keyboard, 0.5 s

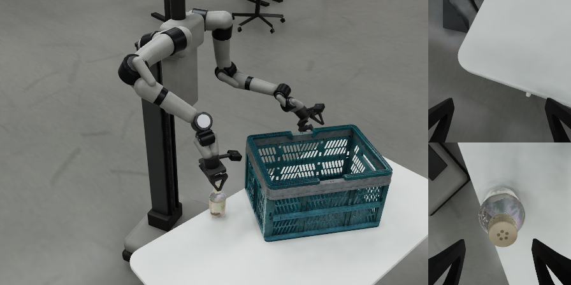R 3 1101 1350, 12 99 5, 41 0 -91, 64. L 478 1191 1851, 70 67 -23, -46 19 -86, 89. Base. Camera 1250, 0 56 83, 100 0 0

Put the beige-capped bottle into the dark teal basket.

R> d5 f16 w5
